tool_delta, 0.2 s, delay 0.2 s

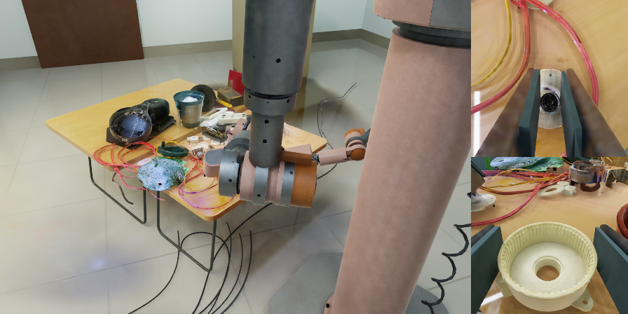R 82 624 931, -95 27 13, 13 0 99, 52. L -28 614 862, -13 84 53, 97 0 23, 12. Camera 653, 0 53 85, 100 0 0

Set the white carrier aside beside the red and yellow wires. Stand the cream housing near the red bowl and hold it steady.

R497499499500499499495 L498500501500500499497
